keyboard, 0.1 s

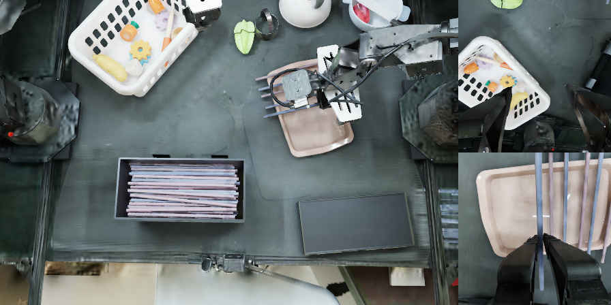R 174 751 264, -15 99 -4, -23 0 97, 3. L -70 558 367, 0 100 1, 26 1 -97, 61. Camera 838, -3 98 21, 100 3 0

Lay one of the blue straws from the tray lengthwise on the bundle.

R> a9 r4 s4 e1 x3
